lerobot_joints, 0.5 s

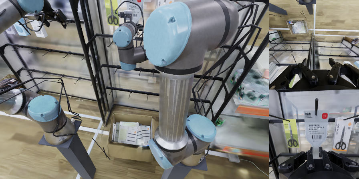R joints 125 -79 117 -203 -124 -171, 523 18 1115, 98 0 -21, 0 -100 0, 30. L joints 73 -127 113 -103 -81 -16, 370 395 1145, 48 1 -88, -1 100 1, 87. Camera -346 -122 1453, 71 11 -70, 15 -99 0
{"right_j1.pos": 125.3, "right_j2.pos": -79.1, "right_j3.pos": 117.1, "right_j4.pos": -203.2, "right_j5.pos": -124.4, "right_j6.pos": -171.4, "right_grip.pos": 35, "left_j1.pos": 72.8, "left_j2.pos": -126.9, "left_j3.pos": 112.6, "left_j4.pos": -102.7, "left_j5.pos": -81.2, "left_j6.pos": -15.5, "left_grip.pos": 99}

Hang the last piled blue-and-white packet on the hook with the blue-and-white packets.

{"right_j1.pos": 125.0, "right_j2.pos": -78.0, "right_j3.pos": 116.8, "right_j4.pos": -205.7, "right_j5.pos": -124.2, "right_j6.pos": -172.4, "right_grip.pos": 22, "left_j1.pos": 72.8, "left_j2.pos": -126.9, "left_j3.pos": 112.6, "left_j4.pos": -102.7, "left_j5.pos": -81.2, "left_j6.pos": -15.5, "left_grip.pos": 99}
